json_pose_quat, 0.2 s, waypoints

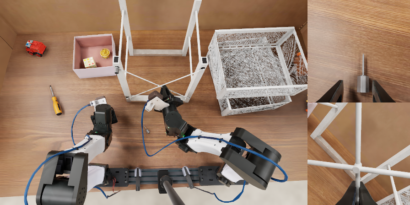R 335 -6 178, 99 14 -8, 16 -69 71, 4. L 292 268 23, 68 22 -70, 28 -96 -2, 31. Camera 19 47 893, 33 -1 -94, -2 -100 0
{"right": {"position": [0.335, -0.006, 0.178], "rotation": [0.217, 0.657, 0.331, 0.641], "gripper": 0.004}, "left": {"position": [0.292, 0.268, 0.023], "rotation": [0.065, -0.913, -0.129, -0.382], "gripper": 0.031}}

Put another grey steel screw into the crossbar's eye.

{"right": {"position": [0.335, -0.005, 0.178], "rotation": [0.216, 0.657, 0.331, 0.641], "gripper": 0.000}, "left": {"position": [0.295, 0.263, 0.016], "rotation": [0.049, -0.916, -0.121, -0.380], "gripper": 0.032}}
